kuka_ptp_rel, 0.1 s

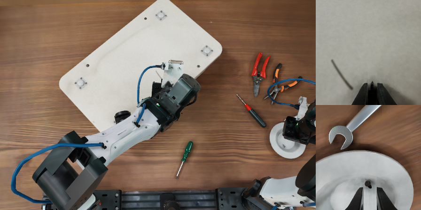R joints -36 94 44 -36 7 -17, 194 -420 26, -2 -14 -99, -34 -93 14, 13. L joints -48 101 61 -12 -29 -29, 355 -12 131, 73 -6 -68, -11 -99 -3, 9. Camera 33 26 909, 30 0 -95, -2 -100 -1

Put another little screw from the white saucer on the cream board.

R: PTP_REL {A1 -0.09, A2 0.31, A3 -0.11, A4 0.13, A5 -0.02, A6 -0.08}
R: GRIP(12.0)
L: PTP_REL {A1 -0.13, A2 0.04, A3 0.02, A4 0.05, A5 -0.03, A6 -0.05}
L: GRIP(0.0)
